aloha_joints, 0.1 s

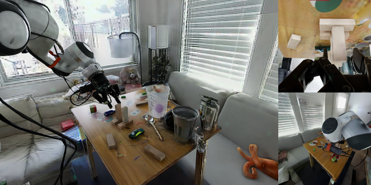R joints -19 9 54 -114 -46 88 136, 489 107 85, 5 -71 -70, 100 7 0, 49. Camera 127 -451 416, 63 67 -39, 72 -70 -4
[-0.333, 0.163, 0.941, -1.994, -0.796, 1.544, 2.366, 0.55]

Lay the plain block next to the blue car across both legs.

[-0.402, -0.037, 0.925, -2.002, -0.563, 1.583, 2.231, 0.55]
